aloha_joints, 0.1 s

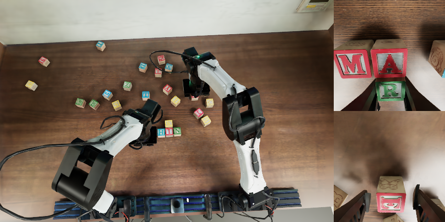R joints 19 136 110 -66 0 18, 432 -101 28, -2 -1 -100, 4 -100 0, 57. L joints -30 98 53 -45 0 -29, 237 114 27, -1 0 -100, 2 -100 0, 30. Camera 22 31 908, 36 -1 -93, -4 -100 -1
[-0.521, 1.709, 0.930, -0.794, -0.007, -0.512, 0.30, 0.330, 2.367, 1.925, -1.150, 0.001, 0.307, 0.56]

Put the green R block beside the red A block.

[-0.520, 1.709, 0.929, -0.793, -0.007, -0.511, 0.14, 0.329, 2.373, 1.925, -1.148, 0.000, 0.307, 0.57]
